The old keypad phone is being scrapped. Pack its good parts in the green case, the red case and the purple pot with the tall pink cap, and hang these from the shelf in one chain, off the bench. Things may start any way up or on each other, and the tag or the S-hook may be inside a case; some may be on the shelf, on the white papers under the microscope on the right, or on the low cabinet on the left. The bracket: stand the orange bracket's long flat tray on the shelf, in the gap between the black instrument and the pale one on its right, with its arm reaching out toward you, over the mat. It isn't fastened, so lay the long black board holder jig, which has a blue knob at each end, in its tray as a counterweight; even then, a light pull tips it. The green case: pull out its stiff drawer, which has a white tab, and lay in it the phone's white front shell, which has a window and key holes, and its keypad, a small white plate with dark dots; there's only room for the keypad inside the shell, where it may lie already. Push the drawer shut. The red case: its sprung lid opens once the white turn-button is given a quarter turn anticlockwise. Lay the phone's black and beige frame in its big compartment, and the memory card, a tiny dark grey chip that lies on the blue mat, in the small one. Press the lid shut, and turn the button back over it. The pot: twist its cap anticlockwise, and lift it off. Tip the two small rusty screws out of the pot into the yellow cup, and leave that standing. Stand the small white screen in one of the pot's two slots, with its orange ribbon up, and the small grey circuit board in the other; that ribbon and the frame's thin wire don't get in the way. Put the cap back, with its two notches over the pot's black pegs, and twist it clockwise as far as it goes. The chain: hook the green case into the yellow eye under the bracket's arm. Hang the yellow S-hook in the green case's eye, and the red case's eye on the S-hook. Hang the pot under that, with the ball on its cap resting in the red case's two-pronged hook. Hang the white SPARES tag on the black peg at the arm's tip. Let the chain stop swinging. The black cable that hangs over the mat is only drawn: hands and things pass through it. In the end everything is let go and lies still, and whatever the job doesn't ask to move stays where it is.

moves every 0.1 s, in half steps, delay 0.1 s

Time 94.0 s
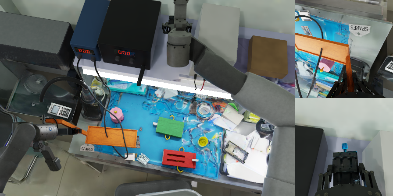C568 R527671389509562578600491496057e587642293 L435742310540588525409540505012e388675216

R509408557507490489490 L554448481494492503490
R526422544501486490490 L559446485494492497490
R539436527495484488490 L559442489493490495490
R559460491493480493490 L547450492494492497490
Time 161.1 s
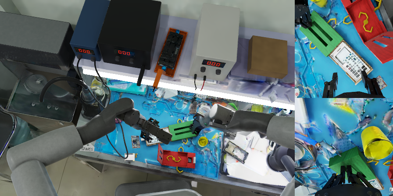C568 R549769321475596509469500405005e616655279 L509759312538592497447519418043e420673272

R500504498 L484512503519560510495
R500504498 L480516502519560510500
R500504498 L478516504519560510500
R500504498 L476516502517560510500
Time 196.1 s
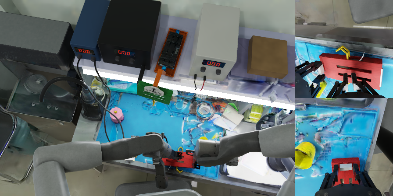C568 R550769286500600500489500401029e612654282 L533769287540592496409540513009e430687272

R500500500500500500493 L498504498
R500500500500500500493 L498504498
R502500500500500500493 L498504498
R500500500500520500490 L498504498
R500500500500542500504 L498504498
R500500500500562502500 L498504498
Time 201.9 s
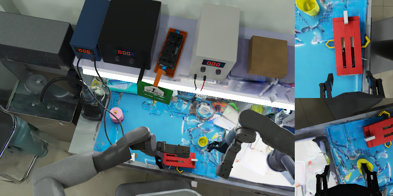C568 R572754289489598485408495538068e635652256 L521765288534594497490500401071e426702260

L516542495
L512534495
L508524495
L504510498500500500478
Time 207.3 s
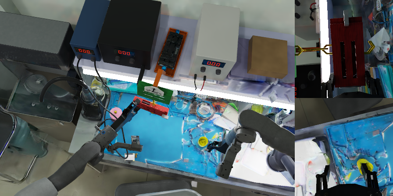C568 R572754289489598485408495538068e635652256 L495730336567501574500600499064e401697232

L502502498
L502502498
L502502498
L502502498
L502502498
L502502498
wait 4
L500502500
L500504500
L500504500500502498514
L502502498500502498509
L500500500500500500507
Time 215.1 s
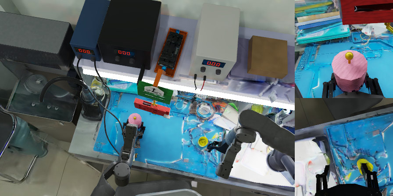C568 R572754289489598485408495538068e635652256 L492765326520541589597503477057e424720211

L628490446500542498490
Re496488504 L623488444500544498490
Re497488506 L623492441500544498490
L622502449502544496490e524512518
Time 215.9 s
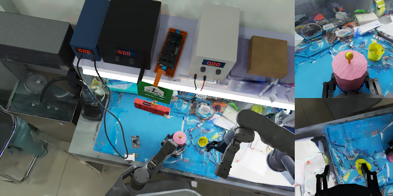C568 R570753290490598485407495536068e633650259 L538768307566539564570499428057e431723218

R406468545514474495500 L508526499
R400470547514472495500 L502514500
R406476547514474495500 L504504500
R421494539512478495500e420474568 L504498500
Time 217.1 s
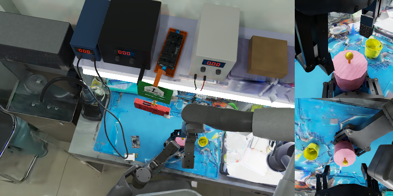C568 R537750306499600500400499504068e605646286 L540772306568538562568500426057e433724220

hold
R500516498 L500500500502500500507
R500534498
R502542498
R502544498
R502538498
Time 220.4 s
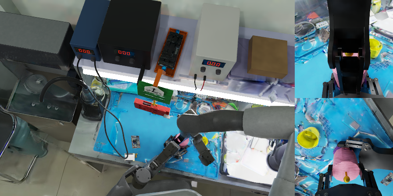C568 R537758305500600499420499440055e600646289 L541772306568538563568500426057e433724220

R522422526510510497490 L498500500500500500490
R540416543514516495490
R553410557517520492490 L500478500
R560406563521520490490 L500458500
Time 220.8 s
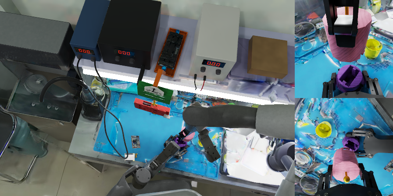C568 R543743310503600505416505447055e605637285 L541771306568538562567500426057e432723220

R562406563521522490490 L512442505518512502490
R562406561519522490490 L525438508535526505490
R547428548515516493490 L533448507543536512490
R531450535512512497490 L535458507550540518490
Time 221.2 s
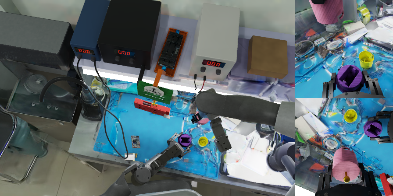C568 R555725322512598517410518461055e610628278 L545760306575530559557515419057e430722224

R517478514506506499490 L527472508549542526490
R509492507 L521482508545540532490e491478557
L515480511543538536490e493476557
L515480509542536538490
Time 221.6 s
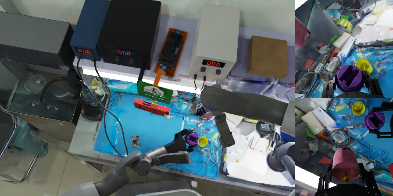C568 R557720325514597521409521464055e612626276 L551754306586528543524552418057e427717236

L515480511542536538490
L515486509542536538490
Re494492499 L517488508544538538490
Re494490501 L517486508545538536490
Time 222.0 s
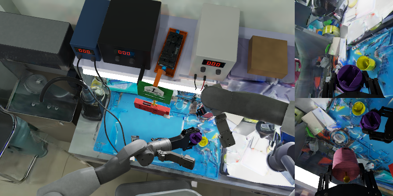C568 R558720325514597521409520465055e612625276 L554752307586542530486576436057e427710249

L517484514543538536490
L519484514542538538490
L528498518540540541490e546458564
L536516515536542541490e564460562
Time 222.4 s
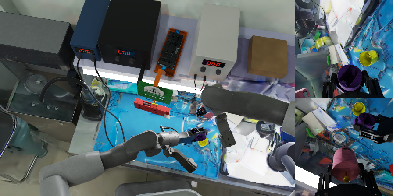C568 R558720325514597521409520465055e611624275 L559750308579557521449581471057e432702263

L534528517525536534490
L528534520521530528490
L512522517512516517490
L503506510503504506490
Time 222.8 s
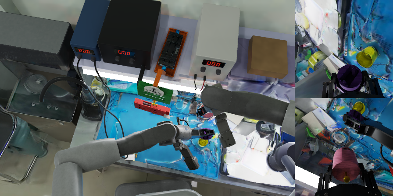C568 R558720325514597521409520465055e611624275 L565756310570571514429570499057e443695272

L497502508
L498500504
L498500504
hold
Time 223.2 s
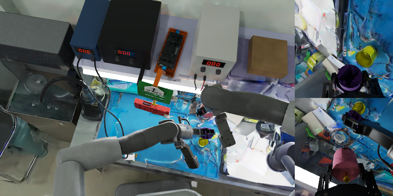C568 R558720325514597521409520465055e611624275 L565756310569572513428569500057e445695273

hold
L498500504
L498500504
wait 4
L500500498518500496490
L502502496536500495490
L502510482544500494490
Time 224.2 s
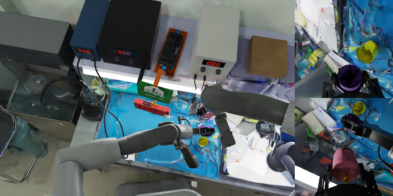C568 R558720325514597521409520465055e611624275 L565756312569569522429570507057e444695272

L502508480547500492490
L500508478543502492490
L500506478540502494490
L500500482536500495490
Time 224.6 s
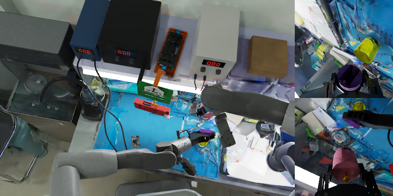C568 R558720325514597521409520465055e611624275 L566755311573553544433567531057e441699269

L501496484534502495490
L499492486534502495490
L497490488534500495490e500522480
L497490488532500495490e500522480
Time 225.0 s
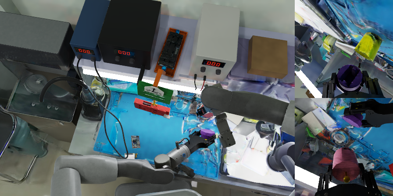C568 R558720325514597521409520465055e611624275 L566752310575536555436559549057e440701267

L495490488528500495490
L497498492516500497490
L499504494
L500504496
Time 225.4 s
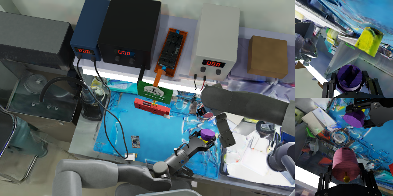C568 R558720325514597521409520465055e611624275 L565750309576524560437552558057e441704264

hold
hold
hold
hold
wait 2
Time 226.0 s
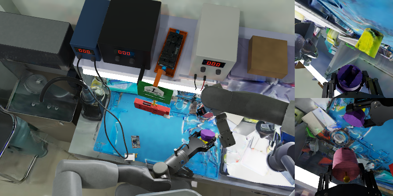C568 R558720325514597521409520465055e611624275 L565750308576524560438552558057e440704264

hold
L484504497484496495490
L469510495465492491490
L457508492452488484490
L451508490446486481490
L449510491442484481490
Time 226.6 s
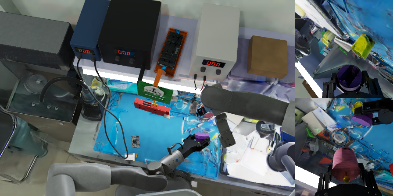C568 R558720325514597521409520465055e611624275 L558754307574535557439570537057e434705261

L451506490442484479490
L455502492444486479490
L455504494444486479490
L457502494444484479490e462506457
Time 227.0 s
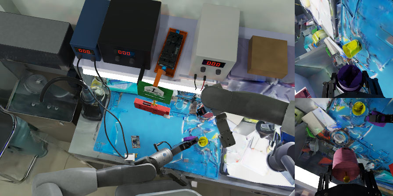C568 R558720325514597521409520465055e611624275 L548757304575548546448585495057e423705254

L457504494444484481490e466506457
L455504494444486479490
L456504498444486479490
L452510500444484481490
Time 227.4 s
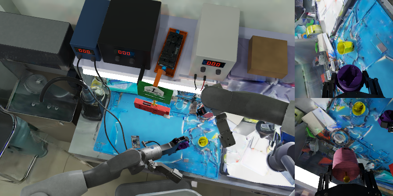C568 R558720325514597521409520465055e611624275 L540759301578554532463581454057e416705246

L452512500444486481490
L448512499444486481490
L446512501444484481490
L444514497444486481490e489506471
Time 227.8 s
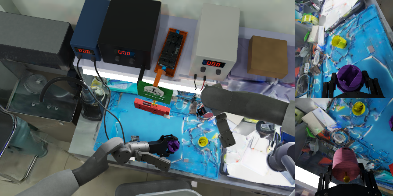C568 R558720325514597521409520465055e611624275 L530761299584552517480557420057e412704242

L442516497444486481490e491508471
L440516498444482479490
L438520498444484481490
L447530497457488486490
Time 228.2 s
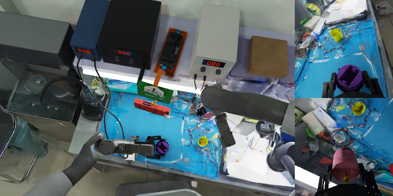C568 R558720325514597521409520465055e611624275 L519764297590543504495519402057e410705237

L458534500469490489490
L480530498483494493490
L494528503
L504510502500500498514
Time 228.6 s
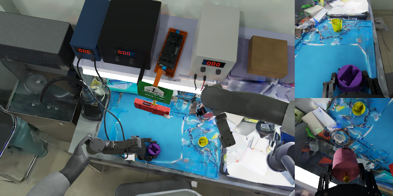C568 R558720325514597521409520465055e611624275 L512771296592538502502500400057e411706236

L502502500500500498514
L502498500500500498511
hold
hold
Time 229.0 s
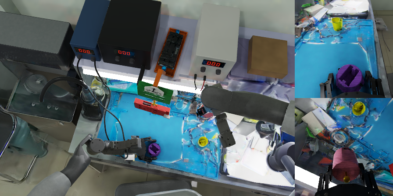C568 R558720325514597521409520465055e611624276 L512772296592538502502500400069e411706236

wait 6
R485512489498508504490 L492480501
R472522478499516508490 L484460501
R456540460497524512490 L474446502505504506500
R443550451497530516490 L470442505507508509500
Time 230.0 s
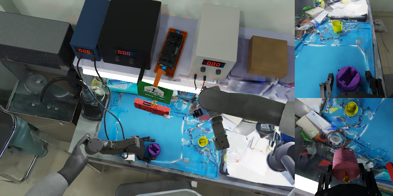C568 R554723322511597519405516474055e610625277 L510767296592538501502500400070e409704236

R439556445495532516490 L472462507520522524500
R437556446495532516490 L477484508532536537500
R450544454497524512490 L481490510534540541478
R462534463497518510490 L481494510532540541478
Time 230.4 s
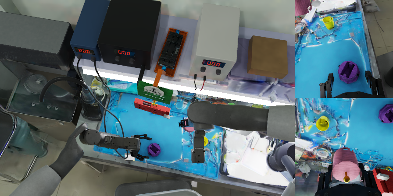C568 R542733313503599517400504497055e606629281 L504762296582557492482513403066e405698239

R480518480497508506490 L484494505532542541486e510480545
R495508490 L486494505534544541500e514478547
L490494505532544539500
L488496505532544541500
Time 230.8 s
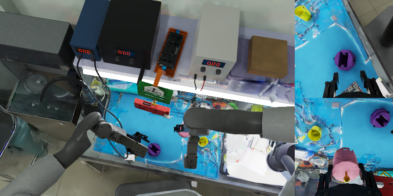C568 R538736310501599515400500502055e605631283 L499763297557581487448523418048e407693249

L488496505532544541500
L488494505532544539500
L484496505534546539500e519448554
L480498504534546539500e517440553
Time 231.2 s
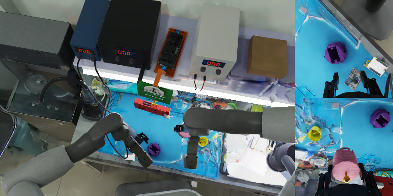C568 R538736310501599515400500502055e605631283 L495763299526596495419519444048e411688258

L472502507536546539500
L476506502535546535500
L484508497531540527500
L489510495528534522500e513460527
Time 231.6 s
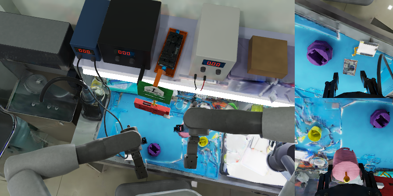C568 R538736310501599515400500502055e605632283 L490764301501599516403505477048e415680266

L493506495515520511500e510464521
L494500499505508506500
hold
hold
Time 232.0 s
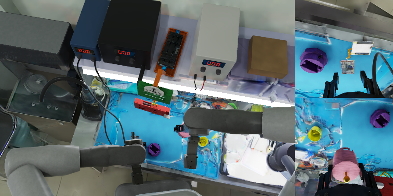C568 R538736310501599515400500502055e605632283 L489765300497597525401500488048e416676269

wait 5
L500512502
L502524504500498498500
L500536504
L498540504e518490516
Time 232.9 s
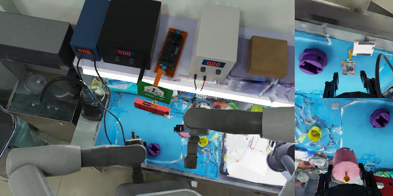C568 R538736310501599515400500502055e605632283 L489768301497596526401500488048e417676269

L496532502e520480520
L493518509
L496508504500500502476
L500504502500500502476
